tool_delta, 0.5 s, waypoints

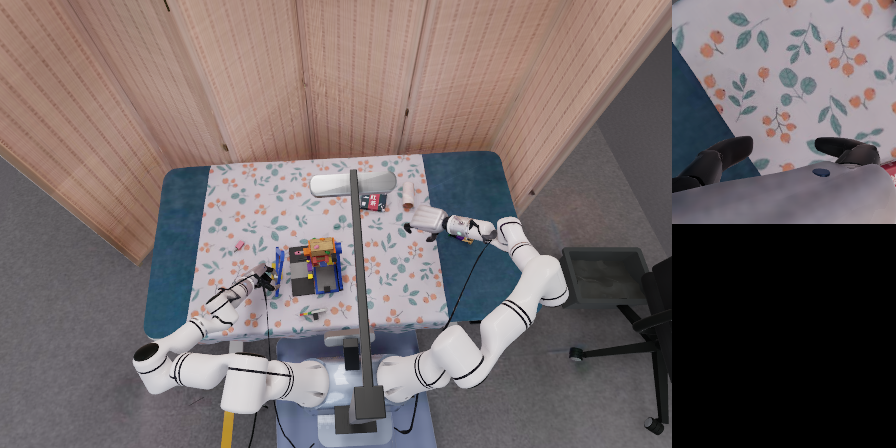R 253 1176 568, -11 98 -16, -88 -2 47, 53, tips -10 90 130, -21 132 150, -26 82 95, -39 82 75, -56 86 66. L -220 1286 439, 88 47 -5, -18 43 88, 12, tips 13 96 110, 38 116 137, 39 81 90, 54 82 79, 65 87 60. Camera 1359, -2 89 46, 100 2 0

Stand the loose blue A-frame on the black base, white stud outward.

R500500500500500500497t500499501 L475503533509476498488t500500500r500500500
